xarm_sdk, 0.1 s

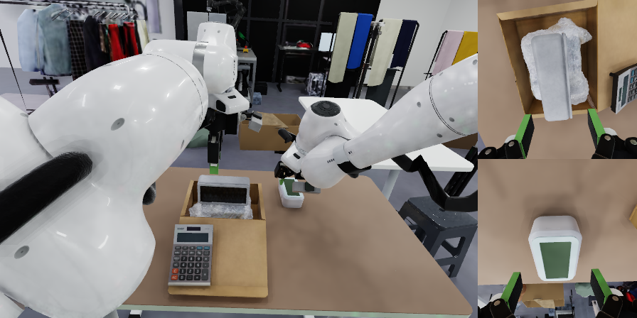R 658 -208 84, 41 0 -91, -1 100 -1, 88. L 534 54 213, 0 0 -100, -100 1 0, 72. Camera -104 6 588, 87 -2 -48, 0 -100 5
right.set_servo_cartesian([657.6, -208.0, 84.0, -179.6, 24.2, -179.0])
right.set_gripper_position(850)
left.set_servo_cartesian([534.3, 54.0, 213.2, 180.0, 0.3, -90.8])
left.set_gripper_position(703)

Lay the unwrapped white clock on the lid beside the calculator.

right.set_servo_cartesian([658.6, -208.0, 86.3, -179.8, 23.8, -178.6])
left.set_servo_cartesian([527.6, 87.6, 220.6, 180.1, 0.0, -91.0])
left.set_gripper_position(700)
